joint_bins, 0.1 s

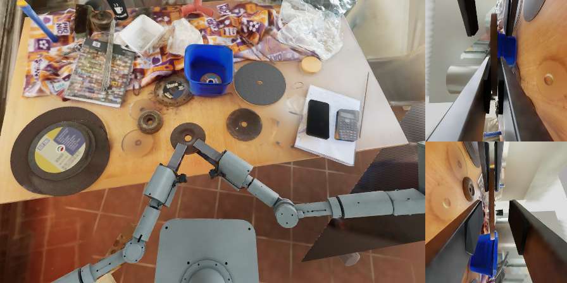R joints -17 71 -17 -97 -71 44 28, 504 34 142, 59 80 -7, 10 2 99, 32. L joints -97 -78 147 -101 114 42 -18, 499 91 136, 94 -32 -10, -12 -3 -99, 6. Base. Head 0 70. Camera 304 3 754, 34 -2 -94, 2 -100 2

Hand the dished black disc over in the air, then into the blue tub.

128 129 128 130 128 128 129 0 128 128 128 128 128 128 128 0 128 128 128 128 128
